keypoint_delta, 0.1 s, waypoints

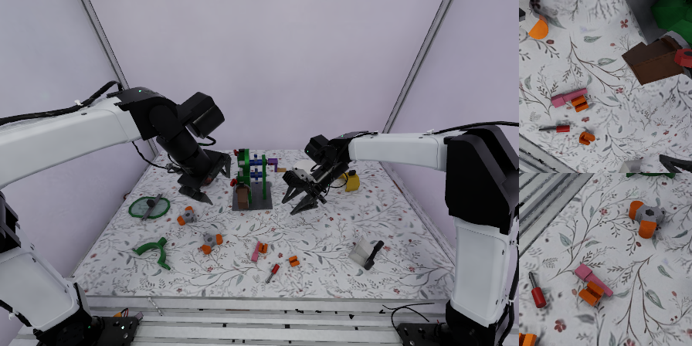R 78 450 355, -74 57 -35, -45 -4 89, 43. L -114 360 345, 28 95 16, 45 -28 85, 82. Camera 598, -1 67 74, 100 2 0

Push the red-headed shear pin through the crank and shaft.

R456544453574535481539538467 L500500500501499504498500496
